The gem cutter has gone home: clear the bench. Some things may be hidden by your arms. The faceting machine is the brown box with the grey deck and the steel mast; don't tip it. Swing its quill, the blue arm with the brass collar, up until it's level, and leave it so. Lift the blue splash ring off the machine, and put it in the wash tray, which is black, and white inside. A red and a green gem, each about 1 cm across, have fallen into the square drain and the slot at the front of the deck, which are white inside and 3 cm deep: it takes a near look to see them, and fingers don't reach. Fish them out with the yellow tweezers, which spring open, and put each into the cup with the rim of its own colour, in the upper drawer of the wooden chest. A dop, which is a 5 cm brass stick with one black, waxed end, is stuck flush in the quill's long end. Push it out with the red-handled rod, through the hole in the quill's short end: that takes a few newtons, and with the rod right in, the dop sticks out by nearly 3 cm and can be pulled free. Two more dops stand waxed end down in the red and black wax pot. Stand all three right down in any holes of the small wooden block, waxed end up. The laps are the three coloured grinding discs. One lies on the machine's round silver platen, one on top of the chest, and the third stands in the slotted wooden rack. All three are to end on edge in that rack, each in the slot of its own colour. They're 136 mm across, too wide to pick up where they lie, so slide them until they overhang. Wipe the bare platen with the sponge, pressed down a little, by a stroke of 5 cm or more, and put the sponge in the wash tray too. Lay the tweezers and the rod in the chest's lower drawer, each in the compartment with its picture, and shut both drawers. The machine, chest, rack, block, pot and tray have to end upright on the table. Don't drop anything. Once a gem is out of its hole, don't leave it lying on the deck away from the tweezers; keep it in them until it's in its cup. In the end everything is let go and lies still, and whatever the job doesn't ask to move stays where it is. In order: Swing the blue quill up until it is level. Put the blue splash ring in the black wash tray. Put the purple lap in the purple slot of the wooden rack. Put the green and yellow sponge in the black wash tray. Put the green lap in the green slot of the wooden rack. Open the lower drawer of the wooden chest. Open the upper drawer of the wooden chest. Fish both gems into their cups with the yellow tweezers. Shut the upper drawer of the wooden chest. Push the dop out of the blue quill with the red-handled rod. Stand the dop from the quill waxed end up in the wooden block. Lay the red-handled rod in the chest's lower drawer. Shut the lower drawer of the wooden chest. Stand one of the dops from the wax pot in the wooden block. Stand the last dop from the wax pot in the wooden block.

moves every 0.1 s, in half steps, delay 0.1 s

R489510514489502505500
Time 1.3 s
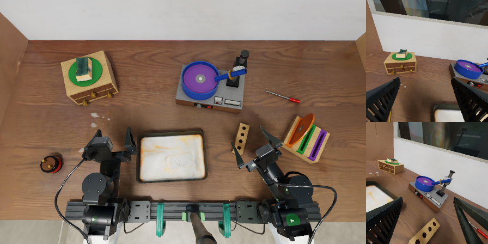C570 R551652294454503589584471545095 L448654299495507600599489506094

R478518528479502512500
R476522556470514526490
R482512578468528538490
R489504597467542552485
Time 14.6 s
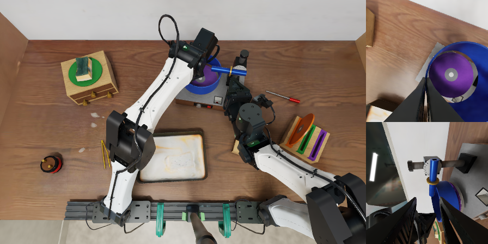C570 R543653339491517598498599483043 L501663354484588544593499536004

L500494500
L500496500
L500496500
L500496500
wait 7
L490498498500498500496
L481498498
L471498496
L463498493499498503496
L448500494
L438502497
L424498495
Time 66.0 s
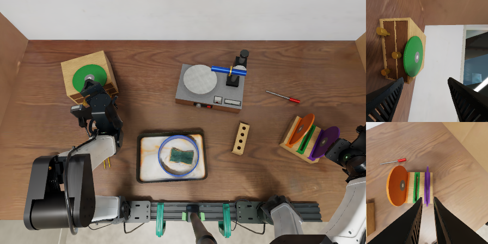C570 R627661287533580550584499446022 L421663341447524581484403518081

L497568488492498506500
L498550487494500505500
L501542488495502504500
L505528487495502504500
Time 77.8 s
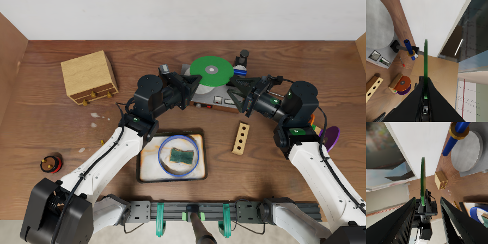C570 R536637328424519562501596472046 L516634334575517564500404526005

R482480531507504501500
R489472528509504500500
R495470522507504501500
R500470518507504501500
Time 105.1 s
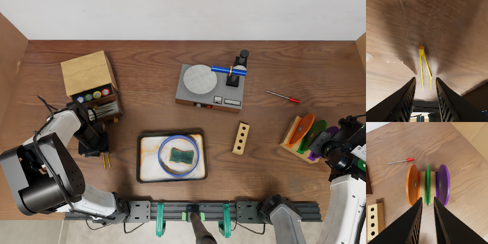C570 R617663293533580550584499446022 L425699287507597477597500526037

L499510503
L499504503
hold
hold
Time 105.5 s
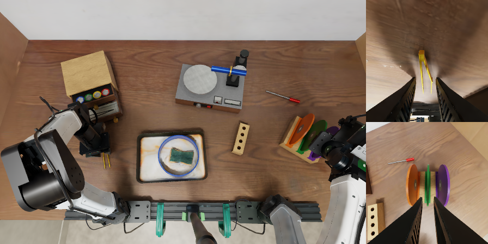C570 R617663293533580550584499446022 L425701287507597476596500526037

hold
L501502502503502501479
L501502502503502501479
L503500501500500500489
hold
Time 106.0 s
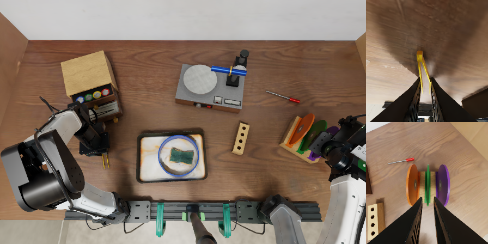C570 R617663293533580550584499446022 L425701287506597477597500526018

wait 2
L503496501502500499500
L502490504
L502478504
L501468506
L500458509
L495452518508500503500
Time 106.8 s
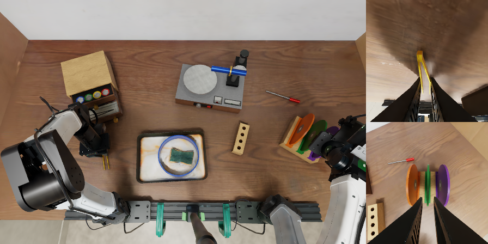C570 R617663293533580550584499446022 L426700285508596473597499526018

L492452524512500505500
L491458527513500505500
L492466524511500504500
L492470524511500504500
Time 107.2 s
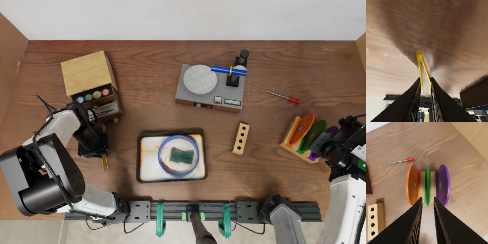C570 R617663293533580550584499446022 L426697285508596473597499526018

L492472524511502504500
L492474524511502504500
L492474524511500504500
L492474524511500504500
L494478521511500504500
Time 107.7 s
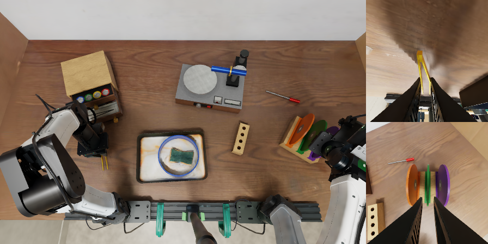C570 R617663293533580550584499446022 L426696286507596474597500526018

L497486513505500502500
L500494504
hold
hold
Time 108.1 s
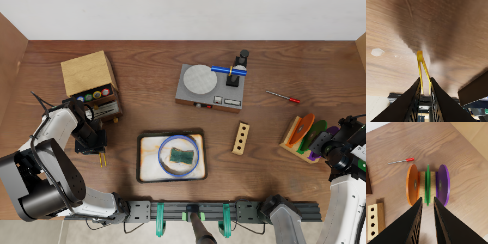C570 R617663293533580550584499446022 L425694288506597477597500526018

hold
L520488508507504501500
L539474516514508502500
L574452528525510501500
L600440531530510498500
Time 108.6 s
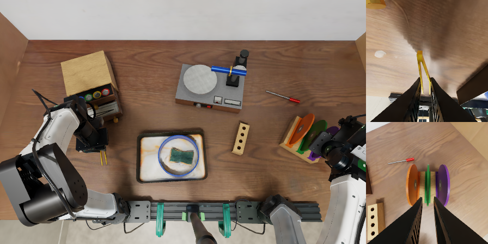C570 R617663293533580550584499446022 L427690291503598483598501522018

L624436530533508495500
L637438529534506492500
L645448527535502490500
L644454530535500490500
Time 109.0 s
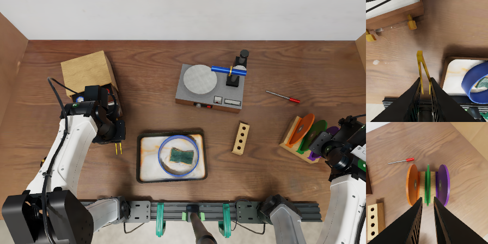C570 R617663293533580550584499446022 L447677298501600505600498509018

L642462535538498490500
L639466539537496493500
L633470544540494496500
L628470551544490499500
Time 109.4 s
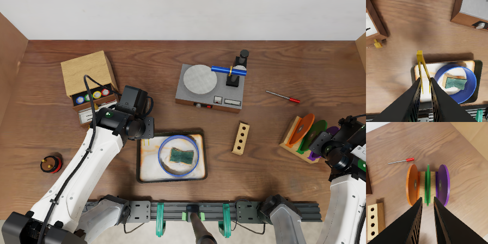C570 R617663293533580550584499446022 L473670304509596527600491499018

L624470557547490499500
L621476561546490502500
L618486563545490505500
L617488565547492506500
